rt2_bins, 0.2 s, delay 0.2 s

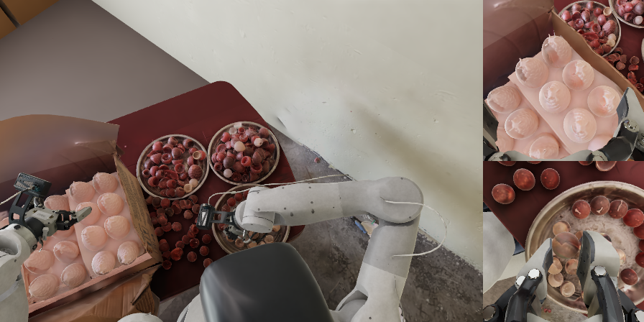R 310 46 115, 9 38 -92, 97 -26 -1, 26. L 360 439 342, 75 -30 -58, -39 -92 -2, 126. Camera 43 17 1169, 42 -3 -91, -9 -100 -1

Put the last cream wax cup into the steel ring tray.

0 132 113 127 118 125 126 255 128 128 128 128 128 128 0
